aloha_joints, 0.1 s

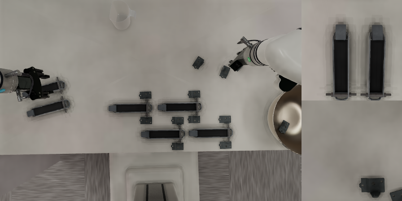R joints 56 96 -128 -42 -121 -65 -21, 445 -264 51, 16 -8 -98, -71 68 -17, 30. L joints -41 -70 136 56 83 65 70, 366 333 93, 4 -16 -99, 97 24 0, 44. Camera 295 20 720, 3 0 -100, -2 -100 0
[-0.723, -1.220, 2.372, 0.985, 1.453, 1.127, 1.228, 0.70, 0.972, 1.671, -2.230, -0.726, -2.105, -1.142, -0.360, 0.48]

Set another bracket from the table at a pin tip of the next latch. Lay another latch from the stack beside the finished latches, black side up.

[-0.715, -1.227, 2.368, 0.960, 1.447, 1.125, 1.257, 0.71, 0.967, 1.674, -2.232, -0.724, -2.106, -1.134, -0.363, 0.50]
